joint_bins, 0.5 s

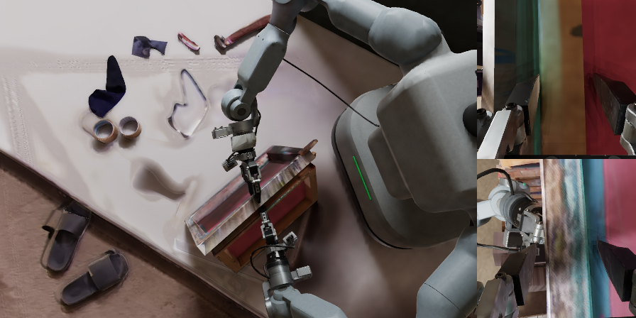R joints -14 33 -55 89 116 -34 -30, 416 -40 327, 10 95 -30, 15 -32 -94, 55. L joints -22 -62 124 -75 30 -29 -55, 401 -4 279, -11 -95 -31, -12 32 -94, 46. Camera 507 61 1455, -7 -21 -98, -95 32 0

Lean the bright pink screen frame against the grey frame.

130 125 128 124 126 122 121 142 125 134 131 124 134 129 125 119
